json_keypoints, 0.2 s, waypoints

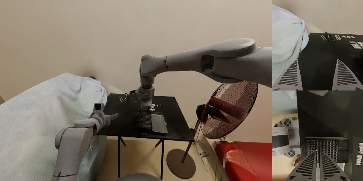R 411 -30 79, 1 1 -100, 99 -10 1, 8. L 441 216 83, 84 0 -54, 0 -100 0, 119. Base. Camera -116 26 598, 86 0 -50, 0 -100 0
{"right": {"points": [409.3, -30.6, 198.5, 396.9, -28.4, 78.3, 424.8, -31.3, 78.7]}, "left": {"points": [340.2, 216.3, 147.8, 441.1, 146.9, 82.9, 441.3, 285.5, 83.0]}, "base": [0.0, 0.0, 0.000]}

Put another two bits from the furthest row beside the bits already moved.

{"right": {"points": [407.7, -28.8, 197.4, 395.1, -26.8, 77.3, 422.3, -29.7, 77.5]}, "left": {"points": [340.2, 216.5, 147.7, 441.2, 146.9, 83.1, 441.5, 285.5, 83.0]}, "base": [-0.1, 0.0, 0.000]}
